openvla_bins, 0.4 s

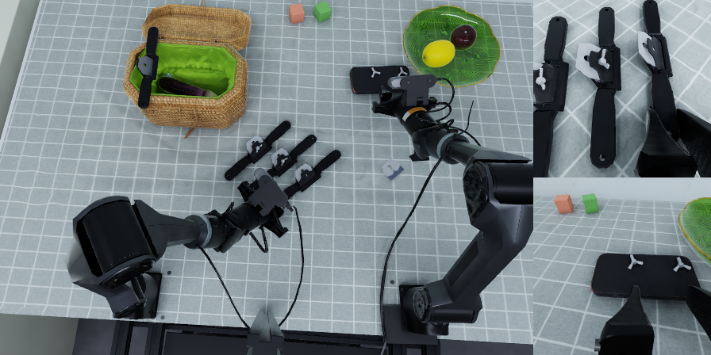R 311 -214 938, -9 -64 76, 99 -9 4, 52. L 29 53 889, 53 -21 82, 64 74 -23, 24. Camera 878, 0 -30 -95

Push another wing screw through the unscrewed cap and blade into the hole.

140 115 137 135 129 132 132 128 128 128 128 128 128 1
